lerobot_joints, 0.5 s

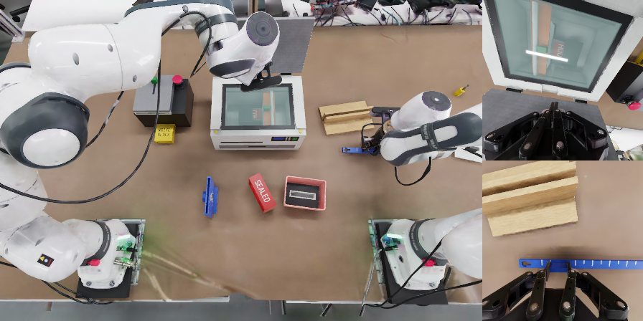R joints 24 2 -10 -166 3 170 12, 334 -449 34, 1 2 -100, -4 -100 -2, 36. L joints -26 33 -26 -88 44 128 96, 565 13 225, 43 3 -90, -18 98 -5, 1. Camera -14 35 938, 32 2 -95, 0 -100 -2
{"right_j1.pos": 23.8, "right_j2.pos": 2.1, "right_j3.pos": -10.3, "right_j4.pos": -165.7, "right_j5.pos": 3.4, "right_j6.pos": 169.8, "right_j7.pos": 11.9, "right_grip.pos": 43, "left_j1.pos": -26.3, "left_j2.pos": 33.5, "left_j3.pos": -25.6, "left_j4.pos": -88.5, "left_j5.pos": 44.0, "left_j6.pos": 128.4, "left_j7.pos": 96.0, "left_grip.pos": 1}

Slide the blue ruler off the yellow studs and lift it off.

{"right_j1.pos": 23.5, "right_j2.pos": 6.3, "right_j3.pos": -8.5, "right_j4.pos": -163.9, "right_j5.pos": 7.1, "right_j6.pos": 172.0, "right_j7.pos": 8.8, "right_grip.pos": 0, "left_j1.pos": -24.3, "left_j2.pos": 43.1, "left_j3.pos": -29.7, "left_j4.pos": -76.6, "left_j5.pos": 37.5, "left_j6.pos": 122.6, "left_j7.pos": 112.3, "left_grip.pos": 1}
